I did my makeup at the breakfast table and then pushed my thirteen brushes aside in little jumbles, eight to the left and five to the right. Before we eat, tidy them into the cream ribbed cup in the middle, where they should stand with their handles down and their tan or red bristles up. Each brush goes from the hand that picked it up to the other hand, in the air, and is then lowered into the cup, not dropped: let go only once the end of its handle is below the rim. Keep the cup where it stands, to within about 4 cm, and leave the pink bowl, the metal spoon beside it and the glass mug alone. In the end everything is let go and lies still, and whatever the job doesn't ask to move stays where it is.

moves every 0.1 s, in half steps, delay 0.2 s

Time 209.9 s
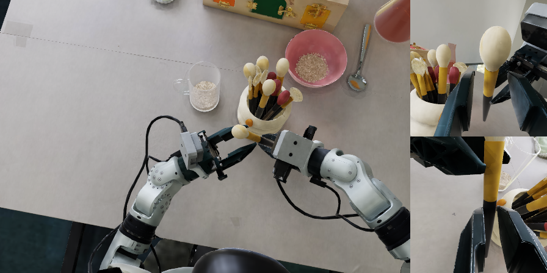C575 R523695299429554545537474589012e580663241 L518685301584465540533474409034e458704244

L507502502500500500466
L506500500500500500466
L504500501502500499481
L504498501502500501488
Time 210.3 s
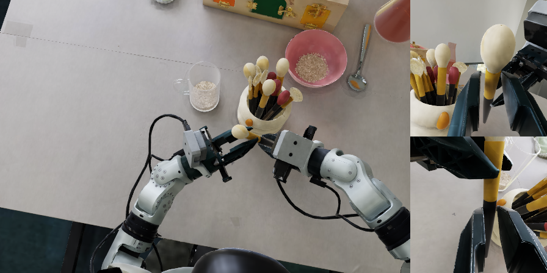C575 R523695299429554545537474589012e580663241 L519685301584465541533473409013e458704244

L504498501501500502488
L504498499500500500488
R499500498501500502528
R499500498501500502528
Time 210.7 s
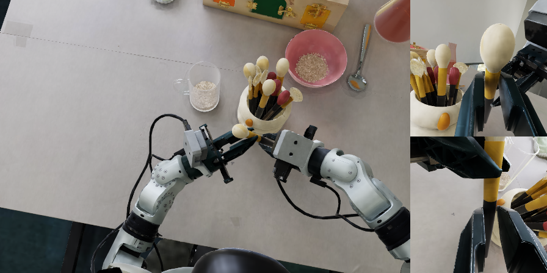C575 R523695299429554546538474589015e580663241 L519685301584465541533474409013e459704244

R503496497500500500521
R510494497
R518488491
R524484489
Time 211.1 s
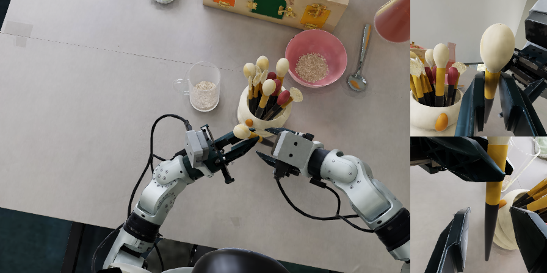C575 R523695298429554545537474589039e580663240 L519685301584465541533474409013e459704244

R528476482502502501500 L499498504501500502490
R532472479505504505500 L502496506499500502490
R540466472513514511500 L510480520489500511490
R545460469521520515500 L518462534482500517490
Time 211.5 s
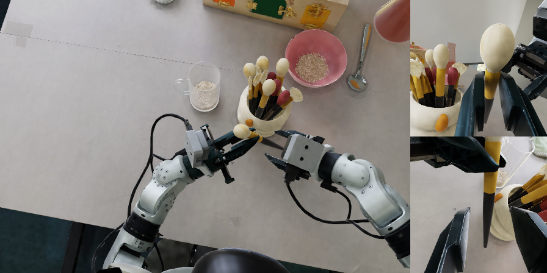C575 R528691296430553547539473588039e582660234 L520684301585466541533474409013e459704247

R547470475520524519500 L526450543475498521490
R543482482515524525500 L529452546469496523490
R537492492508520523500 L523466537472496520490
R546500487504526522500 L521472540476490525490
